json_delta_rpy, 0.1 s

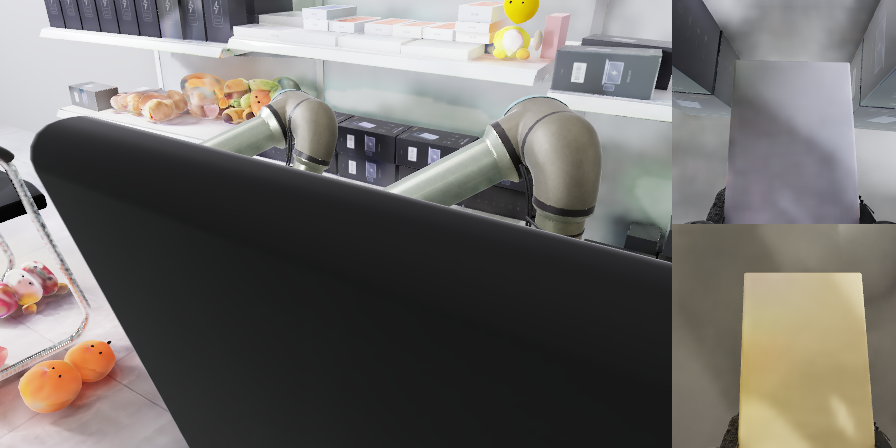R 347 -630 111, -10 -33 -94, -96 29 0, 58. L 566 186 318, 96 -13 -23, 11 99 -8, 58. Camera -645 -671 1012, 74 50 -45, 56 -83 0

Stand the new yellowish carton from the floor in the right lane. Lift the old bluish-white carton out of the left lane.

{"left": {"position": {"x": -12.0, "y": 18.4, "z": 7.3}, "rotation": {"roll": 1.0, "pitch": 1.2, "yaw": 0.7}, "grip": 0.67}}
